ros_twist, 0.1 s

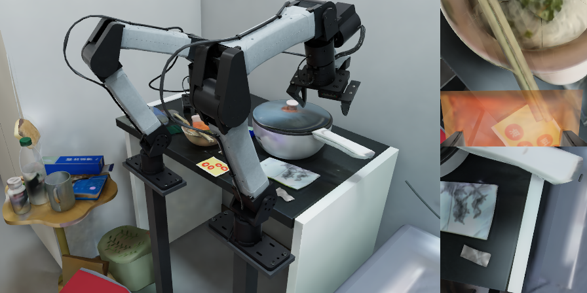R 248 -183 268, 43 10 -90, 26 -96 2, 98. L 173 179 115, 12 14 -98, 83 -55 3, 55. Camera -496 -650 628, 58 65 -49, 74 -67 0

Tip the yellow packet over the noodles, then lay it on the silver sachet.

right_twist: {linear: {x: -0.034, y: 0.090, z: -0.071}, angular: {x: 0.00, y: 0.04, z: 0.44}}
right_gripper: {position: 0.098}
left_twist: {linear: {x: -0.003, y: 0.163, z: 0.008}, angular: {x: -0.02, y: 0.03, z: -0.17}}
left_gripper: {position: 0.050}
